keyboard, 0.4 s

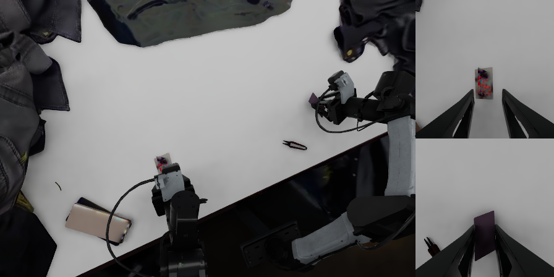R 489 663 68, -35 91 21, 79 18 58, 34. L 20 635 -145, -13 84 52, 97 -1 25, 48. Camera 701, 19 98 -6, 98 -19 0

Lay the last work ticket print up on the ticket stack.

R> a42 r8 s15 k9 e5 j5 x4 L> d1 r7 w2 k3 q4 l11
